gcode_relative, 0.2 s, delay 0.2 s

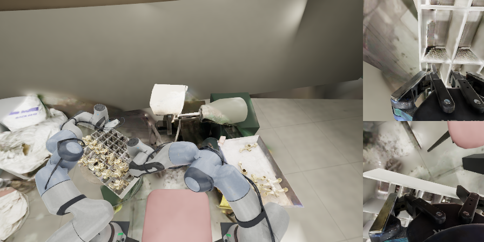R 390 248 548, -8 1 -100, -95 29 8, 88. L 756 628 545, 14 27 -95, -85 52 2, 24. Camera -77 -28 1672, 64 0 -77, 1 -100 1

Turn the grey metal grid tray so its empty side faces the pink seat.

T1 G91 G1 X-2.9 Y1.4 Z-0.2 A0.1 B0.3 C-0.2 S88.0
T2 G91 G1 X4.6 Y-7.0 Z0.6 A-0.3 B-0.7 C-0.9 S23.3
